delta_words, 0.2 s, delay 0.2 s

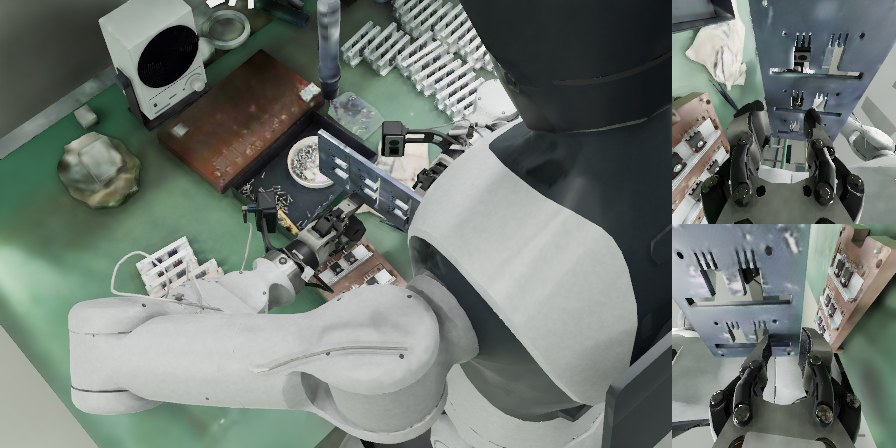R 111 1136 645, -64 4 -76, 2 100 4, 34. L 28 1123 649, 66 13 74, 8 -99 9, 45. Camera 1266, 0 87 49, 100 0 0

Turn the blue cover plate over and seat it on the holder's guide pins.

R left 10 up 6 near 5 tipnear 4 cw 1 tipleft 3 close 16 L right 0 tipaway 0 close 1
